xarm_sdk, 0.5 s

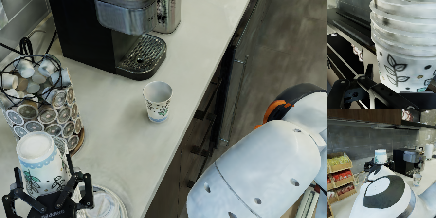R 541 276 376, 71 -65 27, 67 74 0, 88. Camera 155 507 996, 32 -55 -77, -86 -50 0
arm.set_servo_cartesian([541.4, 276.1, 376.2, -0.7, 74.4, -42.8])
arm.set_gripper_position(847)

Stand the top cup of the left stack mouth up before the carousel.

arm.set_servo_cartesian([544.7, 275.9, 375.2, -1.4, 74.8, -42.7])
arm.set_gripper_position(848)
